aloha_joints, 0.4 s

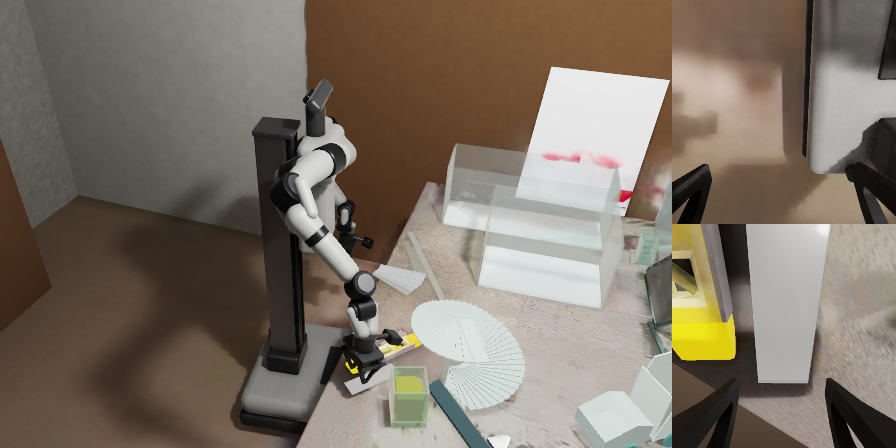R joints -35 102 -58 -98 23 28 -47, 273 -577 45, -9 -9 -99, 66 -75 1, 56. L joints 59 60 6 -117 48 40 14, 74 304 -279, 1 0 -100, 0 -100 0, 89. Torso joints 585. Base. Camera 434 -1646 1249, -17 81 -56, 98 20 0
[1.036, 1.040, 0.103, -2.050, 0.831, 0.705, 0.244, 0.99, -0.603, 1.776, -1.009, -1.710, 0.403, 0.485, -0.823, 0.62, 0.585, 0.000, 0.000, 0.000]

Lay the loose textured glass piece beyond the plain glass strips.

[1.036, 1.040, 0.103, -2.050, 0.831, 0.705, 0.244, 1.00, -0.589, 1.764, -1.002, -1.675, 0.412, 0.482, -0.827, 0.62, 0.585, 0.000, 0.000, 0.000]
